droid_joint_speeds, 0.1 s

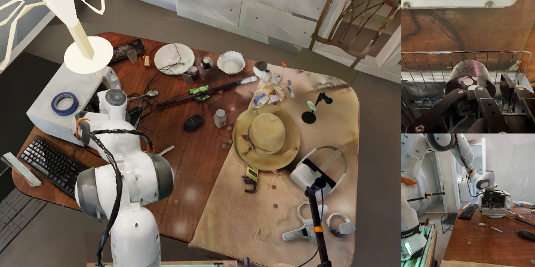R joints -9 30 28 -114 13 158 -65, 641 245 143, 19 37 -91, -92 40 -3, 25. Camera 39 -172 1251, 45 1 -89, -1 -100 -1

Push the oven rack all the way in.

[-0.17, 0.32, 0.07, -0.01, 0.01, 0.21, -0.24, 0.86]
